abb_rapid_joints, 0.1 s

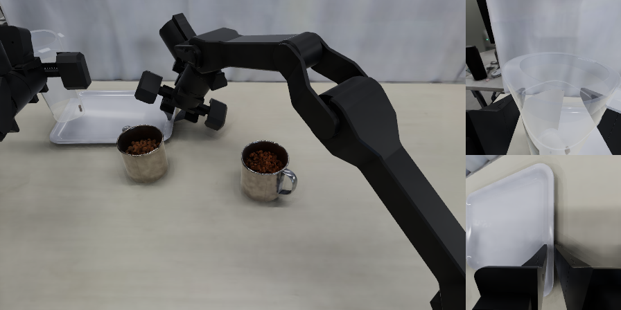R joints 38 150 130 -37 -9 45, 478 102 20, 32 44 -84, 0 -88 -47, 7. L joints 3 102 42 52 -1 0, 486 326 159, 99 5 -15, 5 -100 0, 69. Camera -82 -20 465, 70 -2 -71, -2 -100 1
T_ROB_R: MoveAbsJ [37.8,150.5,129.6,-37.2,-8.6,45.2], vmax, fine, tool0;
T_ROB_R: g_MoveTo 6.9;
T_ROB_L: MoveAbsJ [2.5,102.3,41.7,51.6,-0.7,-0.2], vmax, fine, tool0;
T_ROB_L: g_MoveTo 68.7;

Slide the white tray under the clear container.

T_ROB_R: MoveAbsJ [37.8,150.6,130.2,-37.8,-8.8,45.2], vmax, fine, tool0;
T_ROB_R: g_MoveTo 0.0;
T_ROB_L: g_MoveTo 49.8;
